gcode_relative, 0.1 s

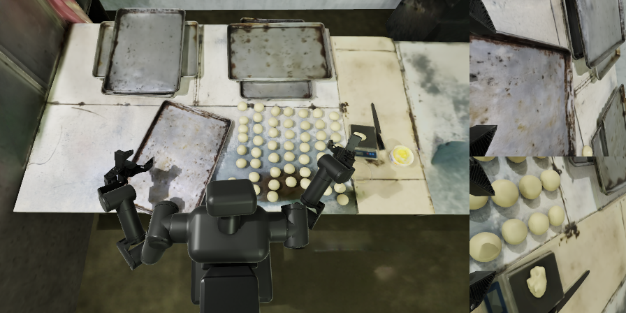R 438 -593 113, 68 -29 -68, -39 -92 1, 93. L 375 440 128, 76 -30 -57, -37 -93 0, 108. Camera -33 -8 1274, 33 -1 -95, 0 -100 1

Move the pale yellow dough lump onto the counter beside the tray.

T1 G91 G1 X7.7 Y-14.8 Z-0.7 A0.3 B0.4 C-4.4 S87.6
